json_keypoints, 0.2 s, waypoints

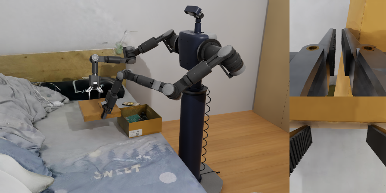R 667 -341 160, 14 39 -91, 99 1 15, 65. L 662 -25 157, 31 -29 -91, 17 -92 35, 7. Camera 982 1679 926, -32 -88 -34, -94 34 0
{"right": {"points": [650.5, -386.9, 269.4, 625.1, -340.9, 153.4, 709.4, -340.3, 166.5]}, "left": {"points": [625.0, 9.9, 265.7, 664.5, -37.4, 161.8, 659.8, -12.2, 152.2]}}

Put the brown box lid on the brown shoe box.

{"right": {"points": [613.0, -383.6, 277.7, 586.4, -330.2, 165.1, 671.3, -329.0, 178.4]}, "left": {"points": [597.6, 19.4, 287.8, 628.3, -29.2, 181.4, 622.2, -1.1, 171.1]}}
